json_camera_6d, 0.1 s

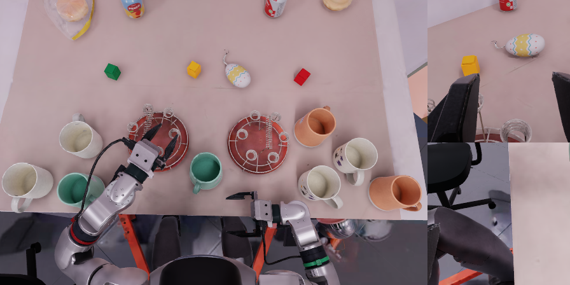R 44 195 774, -97 8 21, 0 -93 36, 84. L -111 -23 679, 50 -77 39, 84 55 0, 42. Camera 853, 2 -26 -97
{"right": {"position": [0.044, 0.195, 0.774], "rotation": [-0.225, -0.348, -0.910, -0.005, -0.934, 0.358], "gripper": 0.084}, "left": {"position": [-0.111, -0.023, 0.679], "rotation": [0.214, -0.323, -0.922, 0.836, 0.548, 0.002], "gripper": 0.042}}

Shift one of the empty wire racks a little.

{"right": {"position": [0.044, 0.195, 0.774], "rotation": [-0.225, -0.348, -0.910, -0.005, -0.934, 0.358], "gripper": 0.084}, "left": {"position": [-0.135, -0.040, 0.672], "rotation": [0.120, -0.420, -0.900, 0.920, 0.387, -0.058], "gripper": 0.042}}
